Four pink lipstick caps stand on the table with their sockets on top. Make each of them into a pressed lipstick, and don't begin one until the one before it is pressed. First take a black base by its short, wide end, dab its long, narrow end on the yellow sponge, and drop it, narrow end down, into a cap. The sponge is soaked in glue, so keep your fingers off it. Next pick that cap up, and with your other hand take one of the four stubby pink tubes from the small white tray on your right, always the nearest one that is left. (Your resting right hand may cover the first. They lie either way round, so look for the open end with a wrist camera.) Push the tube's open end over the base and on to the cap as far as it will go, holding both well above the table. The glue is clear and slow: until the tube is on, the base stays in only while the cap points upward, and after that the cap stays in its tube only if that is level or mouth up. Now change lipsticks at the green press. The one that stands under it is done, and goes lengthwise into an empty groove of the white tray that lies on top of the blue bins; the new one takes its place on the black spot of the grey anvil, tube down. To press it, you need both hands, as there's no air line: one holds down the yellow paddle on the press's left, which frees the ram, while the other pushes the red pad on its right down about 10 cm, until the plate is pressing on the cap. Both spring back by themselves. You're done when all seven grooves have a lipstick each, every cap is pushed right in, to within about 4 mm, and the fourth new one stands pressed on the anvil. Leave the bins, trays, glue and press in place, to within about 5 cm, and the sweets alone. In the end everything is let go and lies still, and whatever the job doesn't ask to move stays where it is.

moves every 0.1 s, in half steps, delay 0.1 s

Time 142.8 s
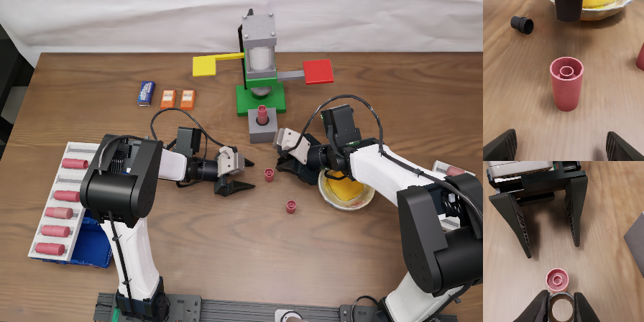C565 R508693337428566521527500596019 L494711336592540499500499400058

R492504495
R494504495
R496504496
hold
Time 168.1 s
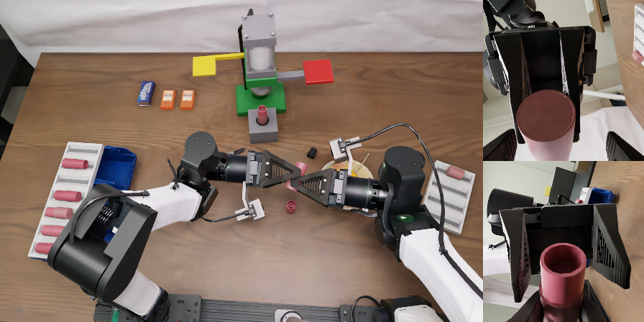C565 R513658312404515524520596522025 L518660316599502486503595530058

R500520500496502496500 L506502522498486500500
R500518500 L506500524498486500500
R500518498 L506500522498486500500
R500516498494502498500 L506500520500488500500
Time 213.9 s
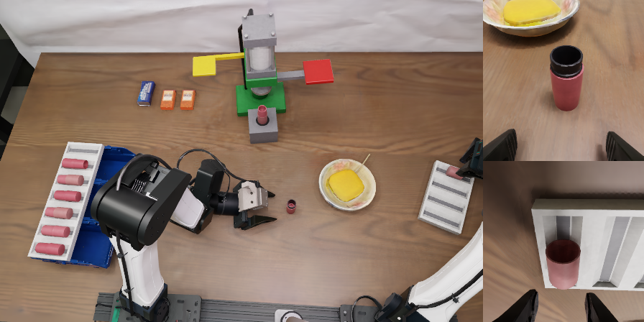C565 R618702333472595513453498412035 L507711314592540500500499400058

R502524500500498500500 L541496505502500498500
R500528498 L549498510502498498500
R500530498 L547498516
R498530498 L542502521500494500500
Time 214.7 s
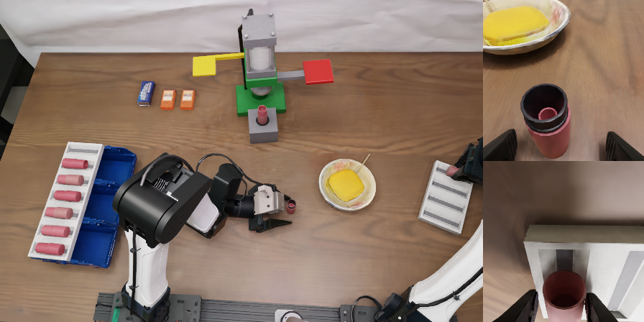C565 R619709333472595513453498412035 L516713311592539498498499400058

R498504498 L505504516
R500504498 L507502515
R500504498 L507500515
R500504498 L507500515
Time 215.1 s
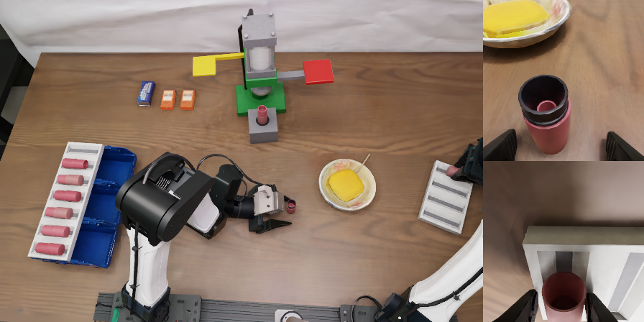C565 R618709333472595513453498412035 L516713311592539498498498400058

R500504498 L505500516
R498504498 L507500515
R498504498 L505500514
R498504498 L503502510
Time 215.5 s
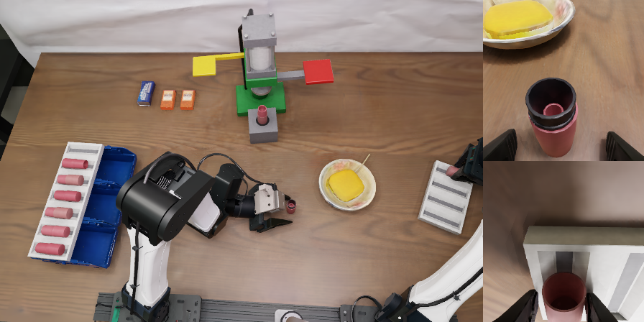C565 R619709333472595513453498412035 L516713312592539499499498400058

R498504498 L500500506
R498504498 L500502502
R498504498
R498504498
R498504498
R498504498500500500484 L500502500500500500460
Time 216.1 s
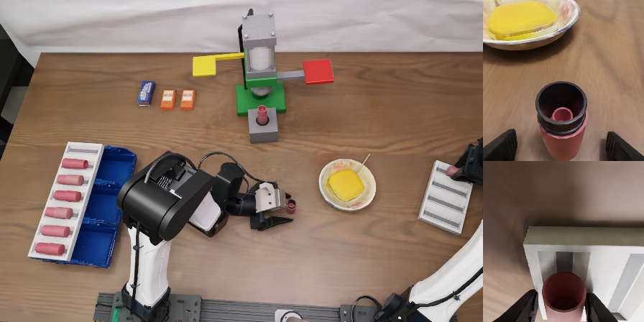C565 R619709333471595513453498411035 L517713313592539499500498400058

R498504498500500500484 L500502500500500500460
R498504498498498500492 L498502500500500502479
R498504498498498498495 L498500500500500502494
R498504498498498498495 L498500500502500500495
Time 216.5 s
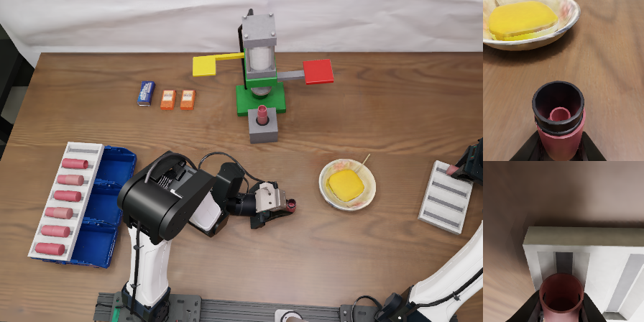C565 R619709333471595514453499412025 L517713313592539499500498400023

R498504498498498498495 L498500500500500500495
R498504498498498498505 L498500498500500502505
R498504498
R498504498
R498504498
R502490502502498496500 L502486504506500498500
R504476504504498494500 L505470510510500495500
R507458507507498491500 L507452513515500491500
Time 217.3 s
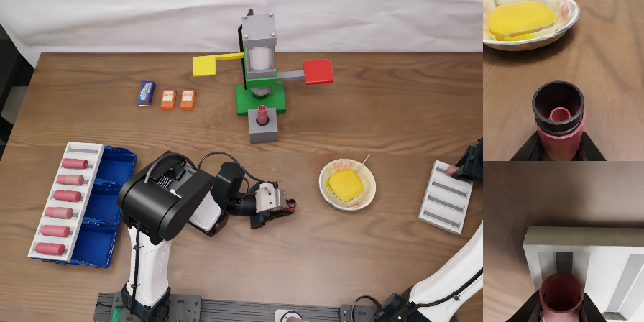C565 R619709333471595514453499412025 L517713313592540499500498400022

R509440511513498487500 L512432519521502486500
R487420507519492490500 L514414521533506481500
R464402503526486494500 L512406523542510477500
R421390496537474505500 L512404523554514474500
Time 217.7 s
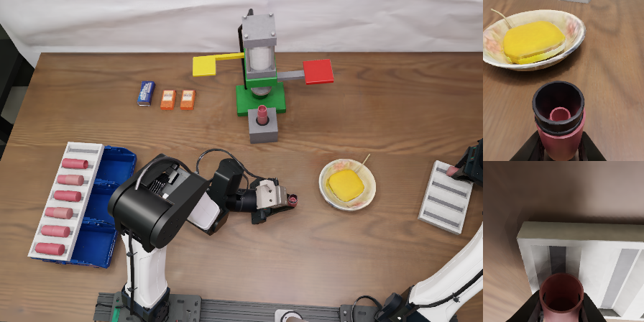C565 R617707332472595515455500411025 L518707316593536503500508400022

R387388489545464514500 L514406519560520473500
R358396483550454526500 L511406517564524473500
R342402485555448532500 L511402517568526470500
R330408484557446536500 L514396519570528470500
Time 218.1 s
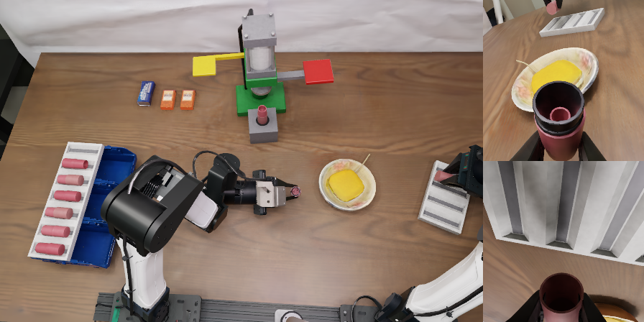C565 R602697325461589523468510406025 L520697320597524505495536407022

R326410478557446538500 L513398515570528472500
R323412474559446539500 L511398513570528472500
R325414474559446539500 L511400511570528472500
R325416472560448541500 L506412496558526477500
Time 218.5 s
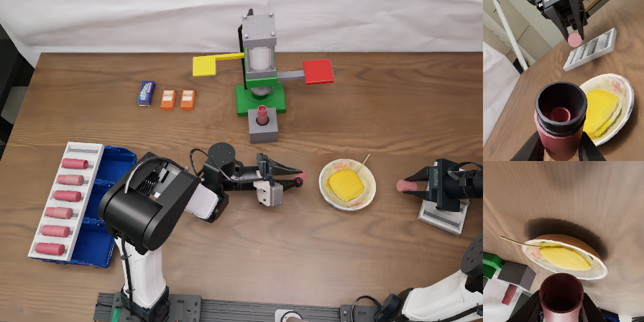C565 R576690318439574526490526404025 L522684324599510500493567426022

R327416470560448541500 L500428480545522482500
R329414468560450543500 L496448472527516490500
R331412466558452545500 L496452472517512491500
R337414465556454546500 L496462478511510493500
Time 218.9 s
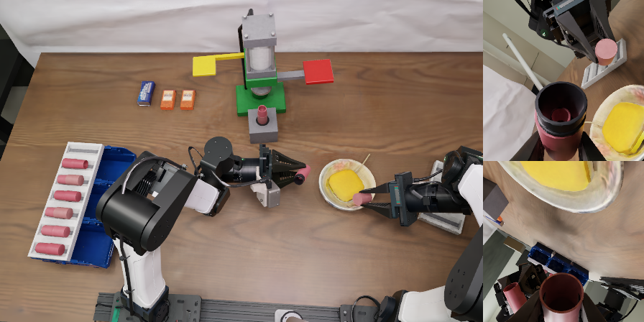C565 R548684310419555519510545411025 L523677324600503494494581441022

R341414465552456548500 L495474482508508495500
R353414464544462547500 L493480485506506498500
R364416459530464548500 L493480487504506496500
R399418472507476538500 L493480487504506496500
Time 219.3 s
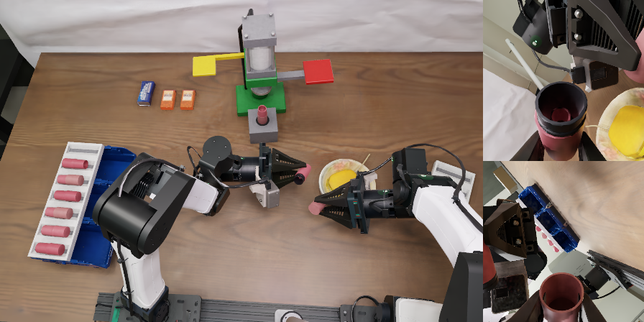C565 R524678307408537511522574437025 L523675324600503493494582443022

R433426485486486529500 L493482487502506498500
R463442493482494520500 L495486486
R479456490485496515500 L495490490
R487462487491494511500 L498498496
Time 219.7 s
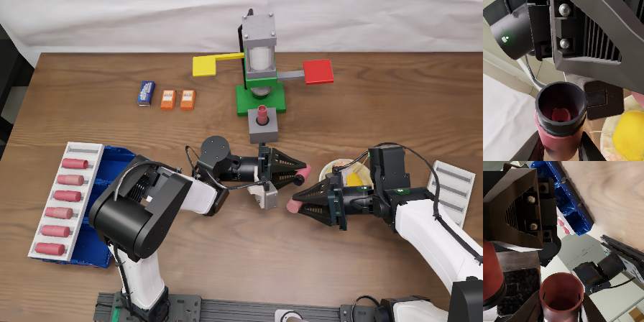C565 R514673307404528506518577438025 L523672322600501491494584446022

R489462485497494510500
R489462487503492510500
R489460489505492510500
R491466491505494510500
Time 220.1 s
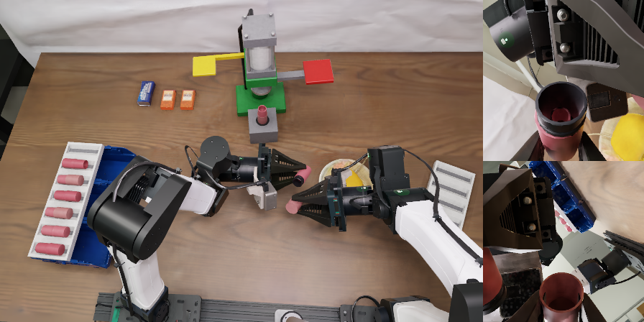C565 R514672306404526505517574435025 L523672321599501490493583445022

R494474496504496506500
R496482502
R498490504
R500494504
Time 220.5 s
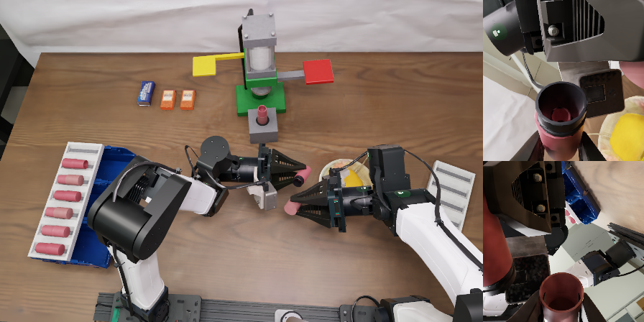C565 R513669304403523503516576436025 L523673321599502490493583444022

hold
hold
hold
hold
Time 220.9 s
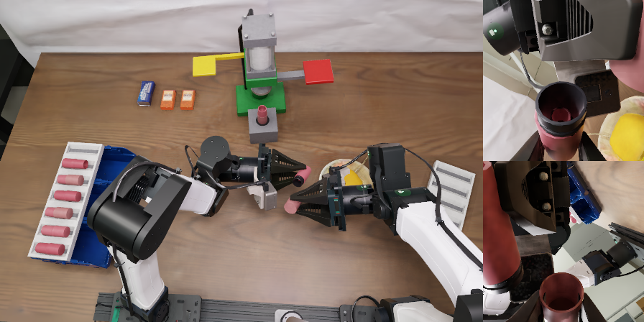C565 R513668305403523503516576437025 L523673321599502490493583444022

hold
R497494508502498500500
R491486515
R488480521500494500500
R488482521496494500500
R496492522496498500500
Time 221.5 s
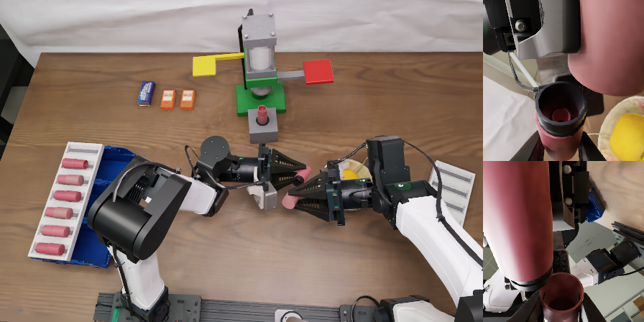C565 R511664307403523501517577438025 L523673321599502490493583444022

R504500520496502500500
R507506515494504500500
R511508515494504500500
R509510509494504500500
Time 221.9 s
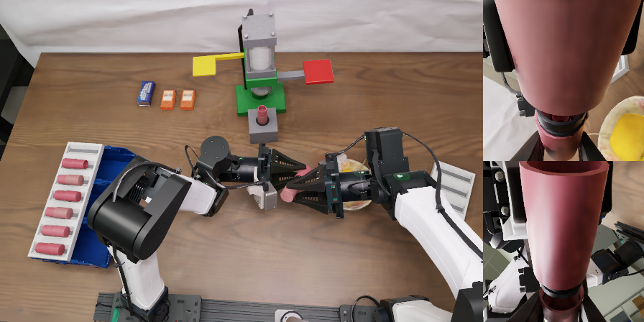C565 R511662309403523501518577439025 L523673321599502490493583444022

R507510509
R507510507
R507510507
R507512507494504500500
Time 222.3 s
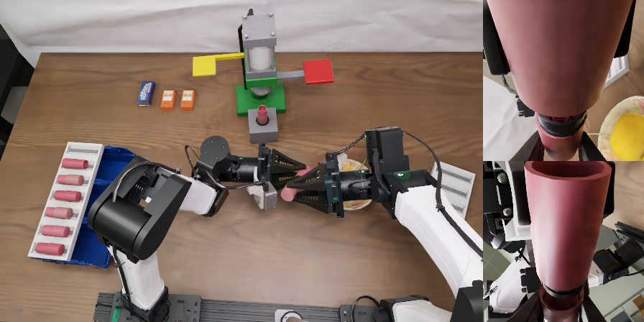C565 R511662309403523501517577439025 L523673321599502490493583444022

R504512506
R502510502
R502508498
R502508498
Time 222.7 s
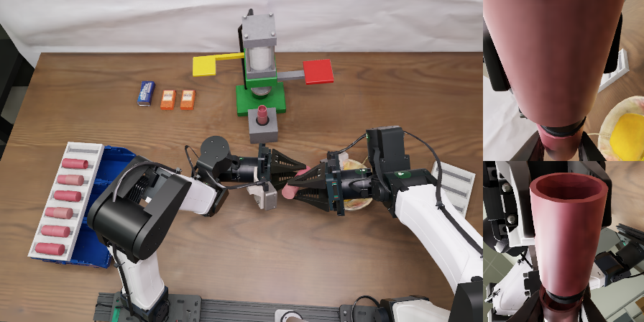C565 R512663311403523502516577438025 L523673321599502490493583444022

R502508498
R502506496
R500504496
hold
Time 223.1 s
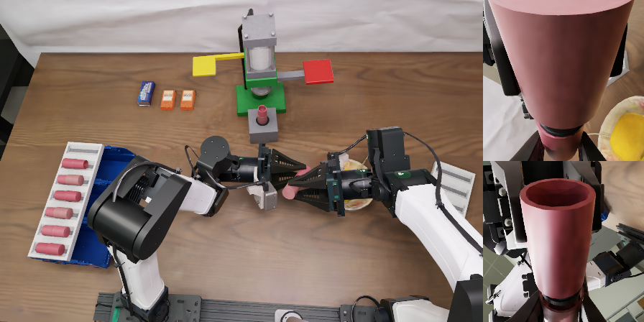C565 R512663310403523502516576437025 L523673321599502490493583444022

hold
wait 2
R504500502 L500500498
R506500505502502500500 L498500498
R506498505 L498500496
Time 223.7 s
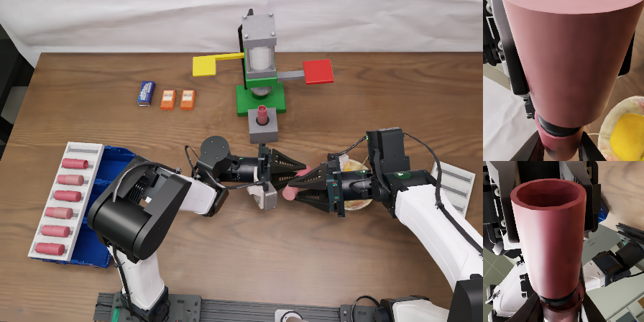C565 R512664310403523502516575436025 L523673321599502490493583444022

R504498506 L496498494
R502498504 L493498491
L493498489
L493500489
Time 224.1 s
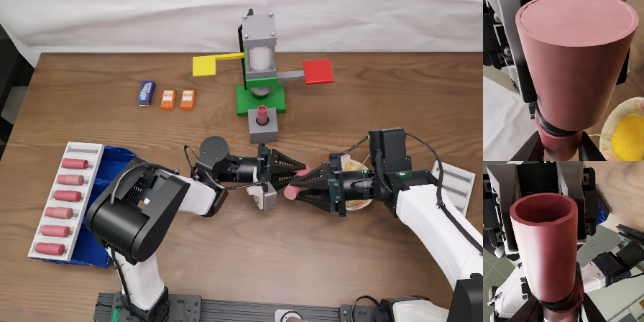C565 R513664311403523503516575436025 L523672321599501490493583445022

L493500489
L493502491
R500500504 L495504492
R500502506 L496504494
